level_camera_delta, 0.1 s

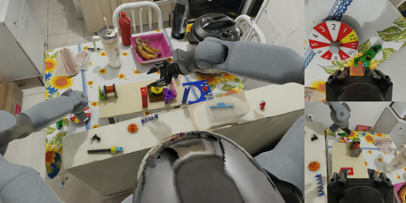R -15 675 529, -69 70 21, -3 -32 95, 52. L -476 955 530, -51 81 30, -61 -9 -79, 34. Camera 1019, 0 85 53, 100 0 0

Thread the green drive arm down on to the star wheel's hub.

R500500500500500500501 L487523509499500501499
